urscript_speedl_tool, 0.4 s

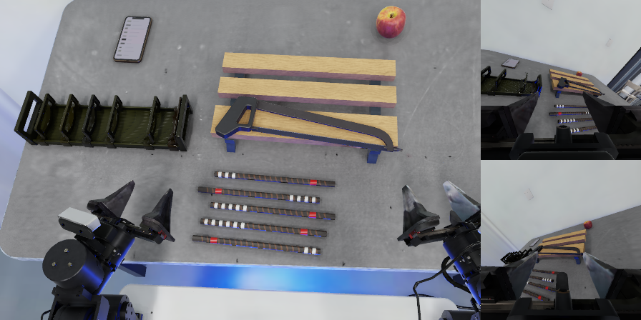R 250 654 229, -31 14 94, 87 44 22, 90. L -223 669 248, 42 17 89, 87 -36 -34, 90. Camera 863, -8 91 41, 100 9 0

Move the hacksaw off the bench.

speedl(in_tool([-0.034, -0.028, 0.103, 0.19, -0.42, -0.35]), a=5) # right
rq_move(137) # right
speedl(in_tool([0.000, 0.000, 0.000, 0.00, 0.00, 0.00]), a=5) # left
rq_move(0) # left
